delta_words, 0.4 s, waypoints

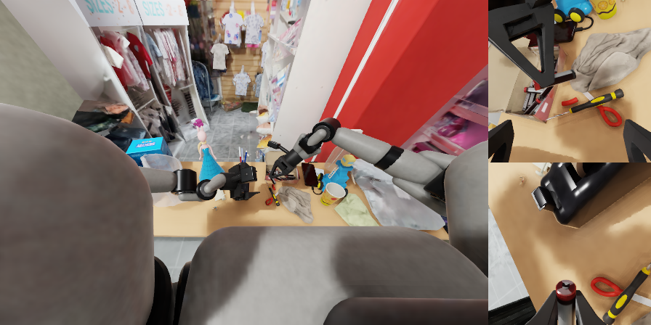R 118 439 354, -63 77 -15, 48 53 70, 11. L 42 409 299, 84 45 31, 11 43 -90, 75. Base. Camera 592, 0 72 70, 100 0 0

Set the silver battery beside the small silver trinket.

R left 9 up 2 near 13 tipnear 6 cw 9 tipleft 6 close 11 L right 3 down 1 away 8 tipaway 1 open 1 B500500500
